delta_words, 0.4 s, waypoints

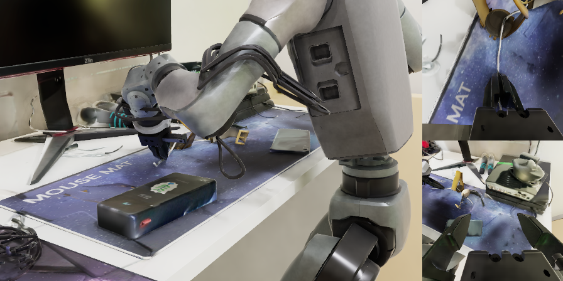R 201 100 1104, -79 60 13, 19 4 98, 82. L -89 267 852, 12 82 56, 97 0 -22, 2. Camera 278, 0 27 96, 100 0 0

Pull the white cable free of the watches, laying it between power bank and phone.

R right 0 L left 52 up 55 near 144 tipaway 7 cw 2 tipright 2 close 2
